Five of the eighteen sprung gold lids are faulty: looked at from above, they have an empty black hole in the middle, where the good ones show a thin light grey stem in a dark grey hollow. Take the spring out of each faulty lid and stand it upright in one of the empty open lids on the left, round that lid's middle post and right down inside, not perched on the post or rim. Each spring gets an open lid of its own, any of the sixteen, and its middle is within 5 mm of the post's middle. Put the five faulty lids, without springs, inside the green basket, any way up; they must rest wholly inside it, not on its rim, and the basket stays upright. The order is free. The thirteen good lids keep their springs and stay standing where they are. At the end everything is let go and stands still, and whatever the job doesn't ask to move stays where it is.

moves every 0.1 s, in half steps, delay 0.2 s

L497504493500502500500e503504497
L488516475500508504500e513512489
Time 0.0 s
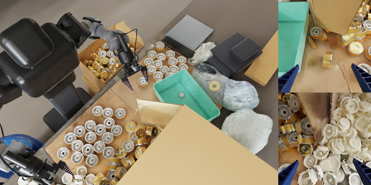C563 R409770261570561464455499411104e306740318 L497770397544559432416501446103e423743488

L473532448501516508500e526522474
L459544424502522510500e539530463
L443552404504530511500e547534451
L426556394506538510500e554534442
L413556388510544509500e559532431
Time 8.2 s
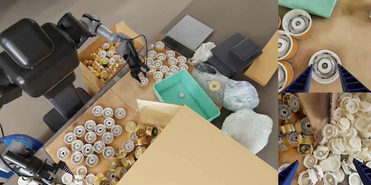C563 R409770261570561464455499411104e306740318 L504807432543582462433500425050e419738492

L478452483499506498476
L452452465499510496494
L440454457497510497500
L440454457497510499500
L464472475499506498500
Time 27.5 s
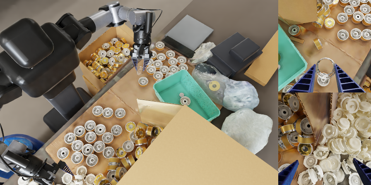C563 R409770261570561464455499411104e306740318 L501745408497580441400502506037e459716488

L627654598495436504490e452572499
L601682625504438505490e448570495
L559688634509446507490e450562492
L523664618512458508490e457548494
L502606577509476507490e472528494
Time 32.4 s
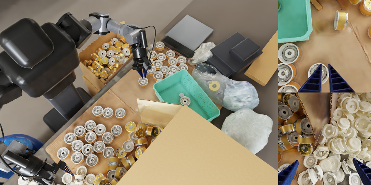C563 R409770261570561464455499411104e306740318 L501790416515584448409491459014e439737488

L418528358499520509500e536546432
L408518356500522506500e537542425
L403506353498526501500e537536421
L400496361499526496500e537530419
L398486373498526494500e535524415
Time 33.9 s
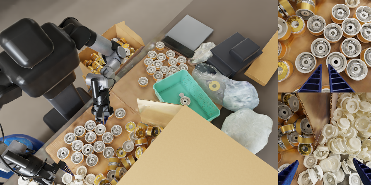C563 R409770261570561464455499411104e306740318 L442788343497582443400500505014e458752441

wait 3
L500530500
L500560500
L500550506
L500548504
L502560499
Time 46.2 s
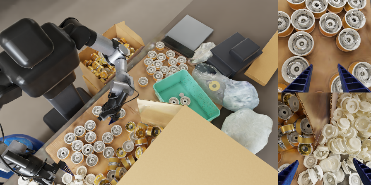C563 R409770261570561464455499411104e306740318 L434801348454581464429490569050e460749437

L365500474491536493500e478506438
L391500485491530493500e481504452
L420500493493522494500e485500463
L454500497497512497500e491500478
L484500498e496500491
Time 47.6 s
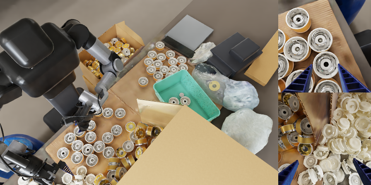C563 R409770261570561464455499411104e306740318 L400802340450582472453501588050e454752421

L497544503
L499530503
L501520504
L498508501500500500460
L499502503500500500460e507494497
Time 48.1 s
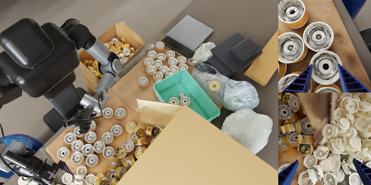C563 R409770261570561464455499411104e306740318 L399812341450582472453501588050e452754422

L498500501500500500462e507494497
L501500502500502500463
L500500500500500500463
L500494500
L500488500
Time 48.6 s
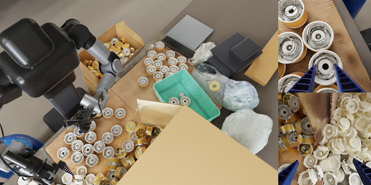C563 R409770261570561464455499411104e306740318 L399812341450582473453501588037e453753422

L500474500
L503464501
L502448499
L502440499
L520436529498496501490
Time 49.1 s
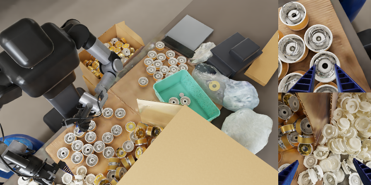C563 R409770261570561464455499411104e306740318 L399805342450582473453500588037e455752423

L541440561500490500490
L550442577500488500490
L547440574498488501490
L549440575498488501490
L547440576500488500490
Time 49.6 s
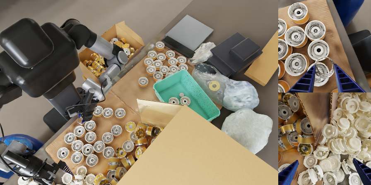C563 R409770261570561464455499411104e306740318 L409790355452582469445500584037e463747435

L549442575499488498490
L548442573497488499490
L528466543499492498490
L509490512
hold
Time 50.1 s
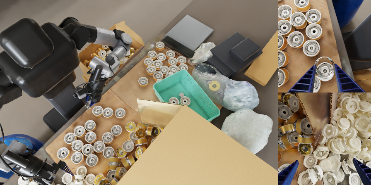C563 R409770261570561464455499411104e306740318 L420776372456582464437501578037e469739453

hold
hold
L506502500499498503490e497500508
L525506492501488508490e489504522
L553514488503472514490e480506536
L585522488500460517490e468508556
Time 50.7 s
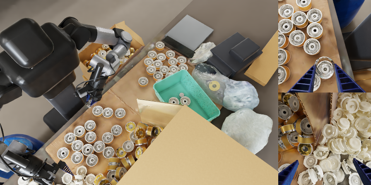C563 R409770261570561464455499411104e306740318 L422777372455581462435499576037e467738458

L618534500502448521490e457506571
L651546524504436520490e450500580
L679556556505428517490e442490587
L696564599505424513490e437480590
L706564644507420506490e431470587
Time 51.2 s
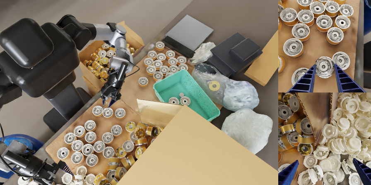C563 R409770261570561464455499411104e306740318 L454785374466575443408486537037e457738473

L700558690510420498490e432460583
L685542722512426493490e434454573
L657524739515432488490e441450562
L628504736516440485490e447448551
L594490710516452487490e459454538
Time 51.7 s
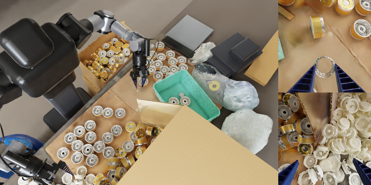C563 R409770261570561464455499411104e306740318 L503797422510579439405489471037e442730492

L565484664513464489490e472464526
L535486598508478493490e481476516
L512494541503492497490e492490507
L503496507
hold
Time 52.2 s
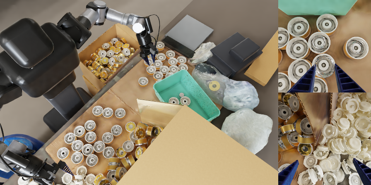C563 R409770261570561464455499411104e306740318 L518795456531582452416500446037e434722499

hold
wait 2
L502530499
L503560501
L498576501
L500544500
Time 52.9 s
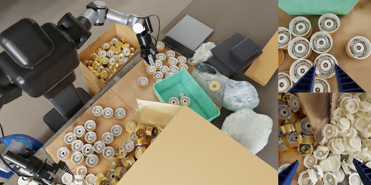C563 R409770261570561464455499411104e306740318 L518801456532582452416501446037e434724498

L500526500
L503526501
L498528501
L498522501
L500514500
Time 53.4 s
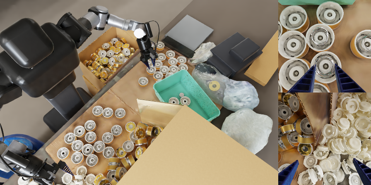C563 R409770261570561464455499411104e306740318 L518810456532582452416501446037e435729495

L500508500
L500504500500500500514
L500504500500500500514
L499502498500500500512
hold
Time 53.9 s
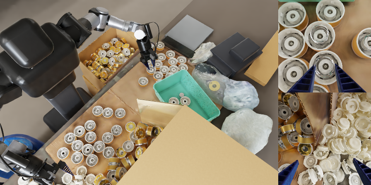C563 R409770261570561464455499411104e306740318 L518811456532582452416500446048e435730495

hold
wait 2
L498480501
L500458500
L503446501
L502448499
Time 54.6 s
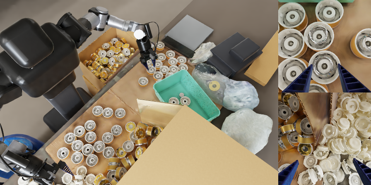C563 R409770261570561464455499411104e306740318 L518808456532582452416500445050e435728496

L501450502
L500450500
L500470500
L502490499
hold
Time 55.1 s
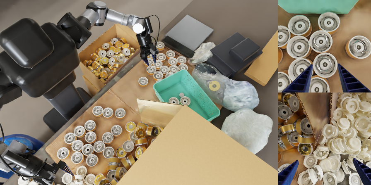C563 R409770261570561464455499411104e306740318 L518796456532582452416501446050e434723499

hold
L488506475499506503500e505506496
L455522404497524510500e516524485
L411532318493546516500e530548467
L369522257491566514500e544564448
L339502241493580509500e553570432
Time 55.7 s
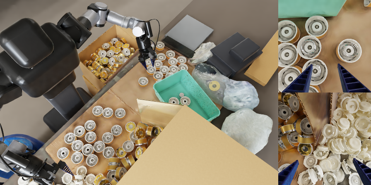C563 R409770261570561464455499411104e306740318 L509801438518583447409494460050e438727494

L323476254494586500500e558566419
L328454293494580491500e559554414
L345446342496570484500e552540419
L379450391495556483500e542526432
L426466439495534487500e526514457
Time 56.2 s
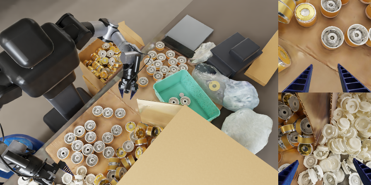C563 R409770261570561464455499411104e306740318 L467795383480582446404495527050e449741479

L471486477498514494500e510506483
L495498498
hold
hold
hold
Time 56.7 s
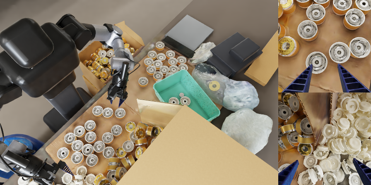C563 R409770261570561464455499411104e306740318 L458791375477582448409501542050e454745469

L494502491499502503500e502504493
L478510466498506505500e503516471
L451518431495514509500e508530439
L424524405494524511500e510536412
L398526390494532511500e512536388
L377526385495540509500e509528372
L363524393499546503500e505516360
